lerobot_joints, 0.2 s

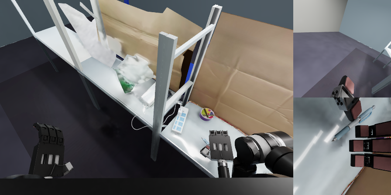R joints 145 -92 -100 84 20 -120 -4, 452 -412 44, 69 48 -54, 56 -83 -3, 17, tips -22 93 160, -25 113 142, -39 126 113, -37 147 90. L joints 95 62 141 116 79 -70 145, 319 485 220, 56 0 -83, -53 -77 -36, 122, tips -34 -91 164, 69 -223 214, 65 -250 188, 62 -267 155. Torso joints 14. Base. Camera 111 0 931, 64 0 -77, 0 -100 0
{"right_j1.pos": 145.4, "right_j2.pos": -92.2, "right_j3.pos": -99.7, "right_j4.pos": 83.8, "right_j5.pos": 20.0, "right_j6.pos": -119.6, "right_j7.pos": -3.7, "right_grip.pos": 14, "right_thumb_x.pos": -21.6, "right_thumb_y.pos": 92.9, "right_thumb_z.pos": 159.5, "right_index_x.pos": -25.3, "right_index_y.pos": 113.1, "right_index_z.pos": 142.3, "right_middle_x.pos": -39.0, "right_middle_y.pos": 126.5, "right_middle_z.pos": 113.2, "right_ring_x.pos": -37.4, "right_ring_y.pos": 146.9, "right_ring_z.pos": 89.6, "left_j1.pos": 94.7, "left_j2.pos": 61.5, "left_j3.pos": 140.5, "left_j4.pos": 115.8, "left_j5.pos": 78.9, "left_j6.pos": -69.8, "left_j7.pos": 144.5, "left_grip.pos": 100, "left_thumb_x.pos": -34.1, "left_thumb_y.pos": -91.1, "left_thumb_z.pos": 164.1, "left_index_x.pos": 69.4, "left_index_y.pos": -223.3, "left_index_z.pos": 214.3, "left_middle_x.pos": 64.8, "left_middle_y.pos": -249.8, "left_middle_z.pos": 188.5, "left_ring_x.pos": 61.6, "left_ring_y.pos": -267.1, "left_ring_z.pos": 155.2, "t1.pos": 14.2, "forward.pos": 0.0, "left.pos": 0.0, "turn_left.pos": 0.0}

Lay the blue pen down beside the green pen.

{"right_j1.pos": 143.7, "right_j2.pos": -89.0, "right_j3.pos": -102.3, "right_j4.pos": 87.3, "right_j5.pos": 17.6, "right_j6.pos": -125.2, "right_j7.pos": 0.8, "right_grip.pos": 14, "right_thumb_x.pos": -22.1, "right_thumb_y.pos": 92.6, "right_thumb_z.pos": 160.1, "right_index_x.pos": -24.6, "right_index_y.pos": 113.7, "right_index_z.pos": 142.7, "right_middle_x.pos": -39.0, "right_middle_y.pos": 126.5, "right_middle_z.pos": 113.2, "right_ring_x.pos": -37.4, "right_ring_y.pos": 147.7, "right_ring_z.pos": 90.2, "left_j1.pos": 94.7, "left_j2.pos": 61.5, "left_j3.pos": 140.5, "left_j4.pos": 115.8, "left_j5.pos": 78.9, "left_j6.pos": -69.8, "left_j7.pos": 144.5, "left_grip.pos": 100, "left_thumb_x.pos": -34.3, "left_thumb_y.pos": -91.0, "left_thumb_z.pos": 164.0, "left_index_x.pos": 68.8, "left_index_y.pos": -223.1, "left_index_z.pos": 214.2, "left_middle_x.pos": 64.8, "left_middle_y.pos": -249.8, "left_middle_z.pos": 188.5, "left_ring_x.pos": 61.8, "left_ring_y.pos": -267.2, "left_ring_z.pos": 155.3, "t1.pos": 14.2, "forward.pos": 0.0, "left.pos": 0.0, "turn_left.pos": 0.0}
